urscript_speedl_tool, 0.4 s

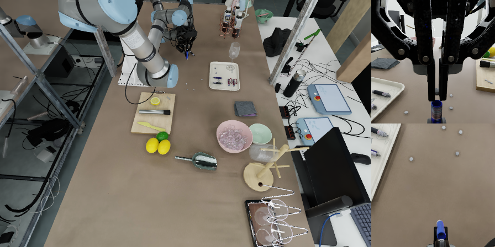R 12 826 1224, 0 100 0, -96 0 -26, 7. L 11 886 1227, 25 34 -91, -96 0 -26, 13. Camera 1011, 0 82 57, 100 0 0

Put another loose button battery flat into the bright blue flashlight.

speedl(in_tool([0.000, 0.000, -0.001, 0.00, 0.00, 0.00]), a=5) # right
rq_move(255) # right
speedl(in_tool([0.000, 0.000, 0.000, 0.00, 0.00, 0.00]), a=5) # left
rq_move(254) # left
